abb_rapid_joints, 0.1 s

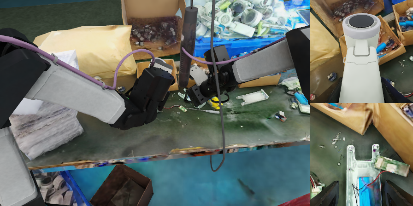R joints 24 126 76 -7 -16 -15, 443 -61 19, 37 46 -81, 71 -70 -8, 52. L joints -46 104 48 23 -43 0, 384 78 127, 92 4 -40, -12 -92 -38, 38. Camera -81 4 569, 66 10 -75, 9 -99 -4
T_ROB_R: MoveAbsJ [24.0,125.9,75.8,-7.0,-15.6,-15.3], vmax, fine, tool0;
T_ROB_R: g_MoveTo 51.8;
T_ROB_L: MoveAbsJ [-46.2,104.3,47.5,23.5,-43.3,0.0], vmax, fine, tool0;
T_ROB_L: g_MoveTo 37.6;

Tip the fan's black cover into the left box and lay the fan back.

T_ROB_R: MoveAbsJ [21.7,118.4,73.2,-12.0,-16.7,-16.9], vmax, fine, tool0;
T_ROB_R: g_MoveTo 51.4;
T_ROB_L: MoveAbsJ [-40.2,107.4,53.3,22.8,-33.4,11.9], vmax, fine, tool0;
T_ROB_L: g_MoveTo 0.0;
